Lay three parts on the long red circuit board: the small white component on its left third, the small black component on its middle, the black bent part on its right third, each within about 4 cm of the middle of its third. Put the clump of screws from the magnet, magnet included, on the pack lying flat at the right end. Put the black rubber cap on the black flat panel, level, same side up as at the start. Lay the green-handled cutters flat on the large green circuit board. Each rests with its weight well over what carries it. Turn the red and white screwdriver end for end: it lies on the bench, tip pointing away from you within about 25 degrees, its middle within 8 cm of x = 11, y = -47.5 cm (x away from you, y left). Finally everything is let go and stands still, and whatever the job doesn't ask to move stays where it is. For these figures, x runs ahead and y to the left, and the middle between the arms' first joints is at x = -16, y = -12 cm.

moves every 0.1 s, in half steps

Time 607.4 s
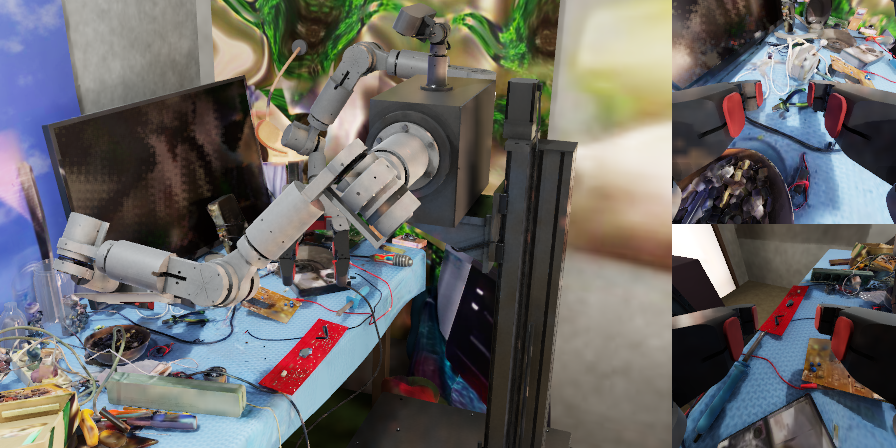C520 R489690684499547412400499501106e517576774 L405702674520554582598495479088e448641564

L508516514504498490500
L510518513504498490509
L506520510504498494500
L502524506
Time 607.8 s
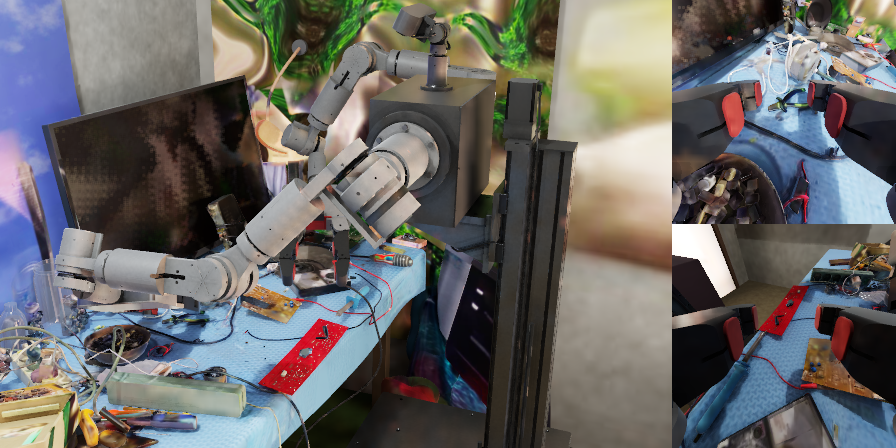C520 R489690684499547412400499501106e517576774 L406706676522550584598490480092e447640567

L506522500
L510516498499502498500e501500502
L517508493500502500506e505508496
L520502492500502500500
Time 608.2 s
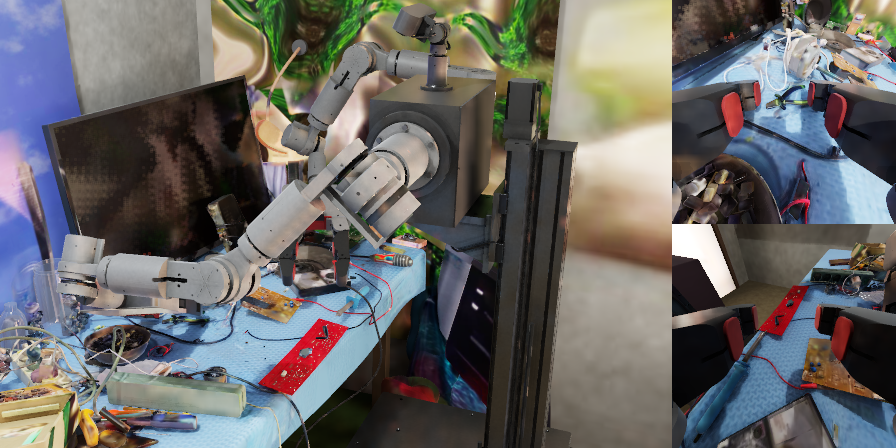C520 R489690684499547412400499501106e517576774 L407708677522550584598491480092e448641567

L526504485e514518486
L521500483500504500508
L520504479500506500500e503502490
L516502481
